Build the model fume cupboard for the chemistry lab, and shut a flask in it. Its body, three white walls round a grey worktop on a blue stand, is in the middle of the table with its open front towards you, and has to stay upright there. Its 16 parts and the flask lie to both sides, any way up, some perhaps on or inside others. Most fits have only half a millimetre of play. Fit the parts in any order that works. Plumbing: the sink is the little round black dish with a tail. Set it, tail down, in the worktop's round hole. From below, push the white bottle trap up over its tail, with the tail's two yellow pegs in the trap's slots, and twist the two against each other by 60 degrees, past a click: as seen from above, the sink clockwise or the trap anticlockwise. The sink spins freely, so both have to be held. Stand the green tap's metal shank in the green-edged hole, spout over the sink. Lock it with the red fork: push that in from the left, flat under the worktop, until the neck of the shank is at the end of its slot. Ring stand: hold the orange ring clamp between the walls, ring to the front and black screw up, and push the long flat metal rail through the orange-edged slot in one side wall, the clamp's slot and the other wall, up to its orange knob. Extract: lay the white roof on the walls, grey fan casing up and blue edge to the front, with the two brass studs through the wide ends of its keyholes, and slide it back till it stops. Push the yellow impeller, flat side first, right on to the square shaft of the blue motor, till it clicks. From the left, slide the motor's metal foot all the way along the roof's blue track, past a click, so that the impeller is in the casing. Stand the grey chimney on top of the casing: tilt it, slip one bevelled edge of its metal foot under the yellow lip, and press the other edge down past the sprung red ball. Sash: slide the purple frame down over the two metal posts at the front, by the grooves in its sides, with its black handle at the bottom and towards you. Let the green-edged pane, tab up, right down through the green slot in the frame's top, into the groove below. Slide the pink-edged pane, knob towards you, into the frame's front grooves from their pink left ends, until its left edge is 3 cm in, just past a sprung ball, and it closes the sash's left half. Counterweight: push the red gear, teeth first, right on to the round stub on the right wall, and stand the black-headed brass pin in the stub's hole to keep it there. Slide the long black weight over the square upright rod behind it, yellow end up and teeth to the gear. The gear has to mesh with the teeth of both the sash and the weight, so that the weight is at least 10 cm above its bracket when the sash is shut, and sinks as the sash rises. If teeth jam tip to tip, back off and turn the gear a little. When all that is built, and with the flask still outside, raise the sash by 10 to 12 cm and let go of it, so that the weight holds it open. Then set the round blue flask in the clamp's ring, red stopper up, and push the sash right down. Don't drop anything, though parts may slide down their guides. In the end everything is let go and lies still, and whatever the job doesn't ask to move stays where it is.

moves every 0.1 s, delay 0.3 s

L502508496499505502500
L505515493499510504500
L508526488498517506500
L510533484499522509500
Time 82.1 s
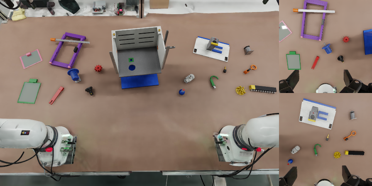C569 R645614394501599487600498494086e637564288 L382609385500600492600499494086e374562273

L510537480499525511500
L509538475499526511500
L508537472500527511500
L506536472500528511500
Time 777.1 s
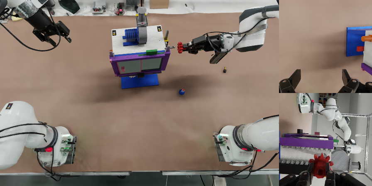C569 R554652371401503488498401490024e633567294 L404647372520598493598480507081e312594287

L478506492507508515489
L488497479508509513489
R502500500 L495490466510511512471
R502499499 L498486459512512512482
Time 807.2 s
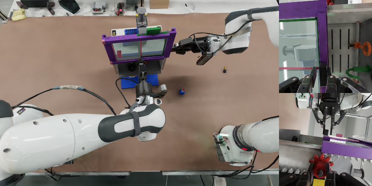C569 R538651370401500489502401483024e628567295 L500649350490495599499600505021e419577251

R492500499 L501499499
R492500499 L501499499
R492500499 L501499499
R492500499 L501499499
R492500499 L501499499
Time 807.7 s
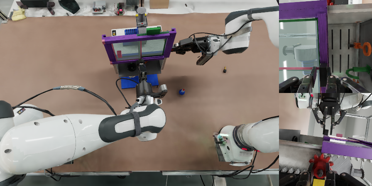C569 R538651370401500489502401483024e628567295 L500649350490495599499600505021e419577251

R492500499 L500499499
R491500498504501500490 L500499499
R491500498508501500490
R491500498510501500490
R491500498511501500490 L500498499
R491500498509501500490 L500498499
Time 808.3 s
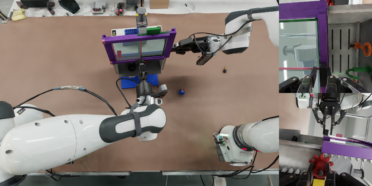C569 R538651370401500489502402481024e628567295 L500649350489494599499600506021e419577251

R491500498506501500490 L500498499
R491500498504501499490 L500498499
R492500498 L500498499
R492500498 L500498499
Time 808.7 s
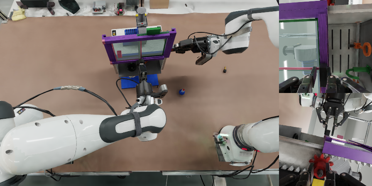C569 R538651370401500489503404474024e628567295 L500649350489494599499600506021e419577251

R492500498 L500498499
R492500498 L500498499
R492500498 L500498499
R492500498 L500498499
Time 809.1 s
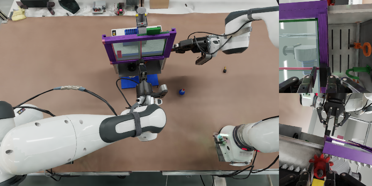C569 R538651370401500489503404472024e628567295 L500649350489494599499600506021e419577251

R492500498 L500498499
R492500498 L500498499
R492500498 L500498499
R492500498 L500498499
R492500498497501498490 L500498499
R492500498492501498490 L500498499
R491500498487500497490 L500498499
R492500498483500497490 L500498499
R496500499483500497490 L500498499
R498500499484500497490
R498499499488500497490
R498499499490500498490
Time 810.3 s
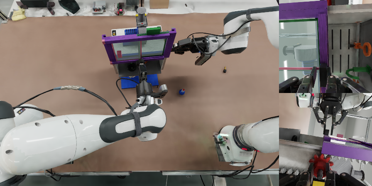C569 R536651370401500489501402483024e628567294 L500649350489494599499600506021e419577251

R498499499492500498490
R498499499493500498490
R498499499494500498490
R498499499494500498490
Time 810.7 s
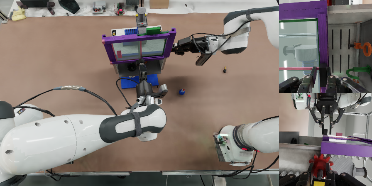C569 R536651370401500489501401490024e628567294 L500649350489494599499600506021e419577251

R498499499495500498490
R498499499497500499490
R498499499
R498499499
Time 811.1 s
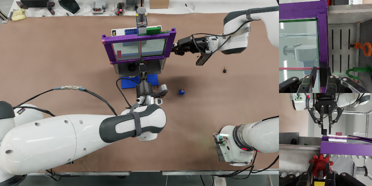C569 R536651370401500489500400493024e628567294 L500649350489494599500600506021e419577251

R498499499
R498499499
R498499499
R499500499
R500500500500500500490
R500500500500500500514
R500500500500500500510
R500500500500500500510
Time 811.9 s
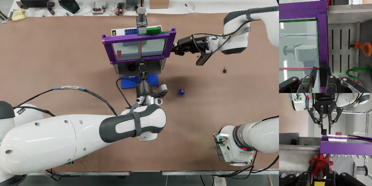C569 R536651370401500489500400493024e628567294 L500649350489494599500600506021e419577251

R500500500500500500505
R503501503
R504501503
R504501503
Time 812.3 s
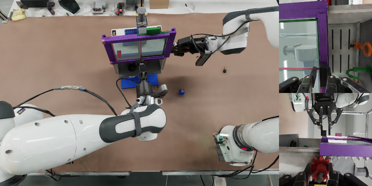C569 R535651369401500488500400494035e628567294 L500649350489494599500600506021e419577251

R503501503
R503501503
R503501503
R503500503
R503500502
R502500501
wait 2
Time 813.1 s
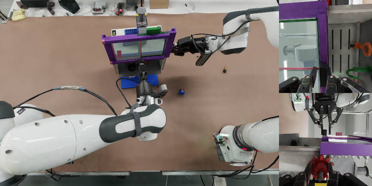C569 R536652369401501489500400494034e628567294 L500649350489494599500600506021e419577251

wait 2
R510500500
R521500502
R535499503
R545500502
R546500499
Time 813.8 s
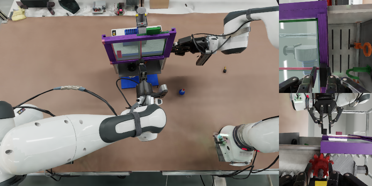C569 R537651371400501490500400494034e629567295 L500649350489494599500600506021e419577251

R542501497
R533505494504494499500
R526509492507490498500
R526515492512485498500
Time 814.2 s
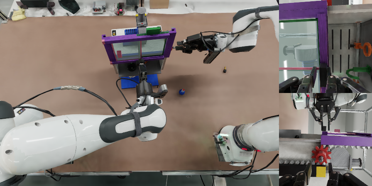C569 R548651374400500491500400494034e631567295 L500649350489494599500600506021e419577251

R529519496516482498500
R532523500518480498500
R535525503518479498500
R535526503518478498500
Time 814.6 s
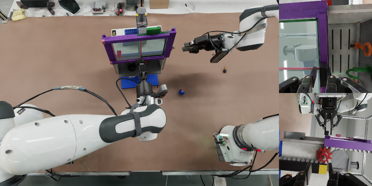C569 R558654372402503482500401483034e633569299 L500649350489494599500600506021e419577251

R536525503519478497500
R536524503519478497500
R536522503519478497500
R537521502519478497500
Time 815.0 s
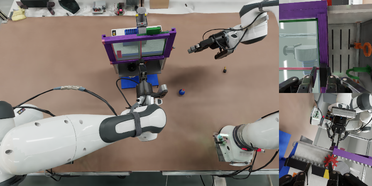C569 R567660372406510467502406466034e634573307 L500649350489494599500600506021e419577251

R537521502519478497500
R538521502519478497500
R539521502519478497500
R539521503519478497500
